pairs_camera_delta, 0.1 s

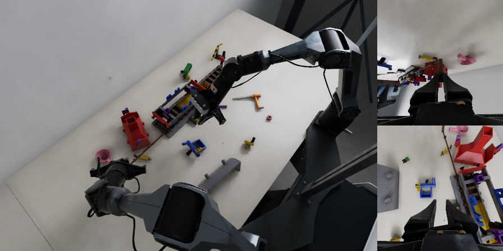R 37 -23 828, -43 66 61, -54 -73 41, 23. L -212 122 759, -3 -22 97, -100 6 -2, 9. Camera 797, 0 -52 -85

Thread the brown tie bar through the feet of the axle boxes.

R: position x=+6 y=-22 z=+4 rotation rx=+9.0 ry=-3.6 rz=-7.8 grip=+1 | L: position x=+0 y=+0 z=+0 rotation rx=+0.0 ry=+0.0 rz=+0.1 grip=-9
